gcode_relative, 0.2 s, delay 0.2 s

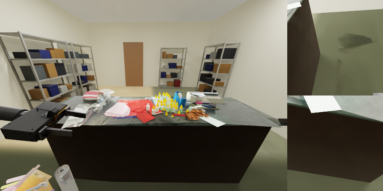R 471 -615 258, 83 -1 -56, 10 -98 17, 86. L 448 262 253, 8 -97 -23, -99 -6 -10, 86. Base. Head 0 21. Camera 134 1 490, 93 0 -36, 0 -100 0

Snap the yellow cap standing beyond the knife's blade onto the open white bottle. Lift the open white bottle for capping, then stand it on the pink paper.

M100 (base) 10.1 -1.3 0.1
